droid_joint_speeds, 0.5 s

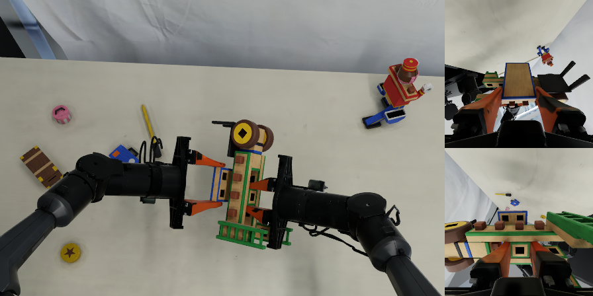R joints 3 85 -42 83 53 37, 281 -73 220, 30 84 -46, -91 10 -41, 31. L joints -25 94 -58 -82 51 -42, 298 -14 230, 18 -88 -44, 90 -4 44, 64. Camera -17 -42 989, 46 2 -89, 4 -100 0

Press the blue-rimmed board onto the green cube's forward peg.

[0.00, 0.00, 0.00, 0.00, 0.00, 0.00, 1.00, 0.00, -0.02, -0.03, 0.02, 0.02, -0.05, 0.77]
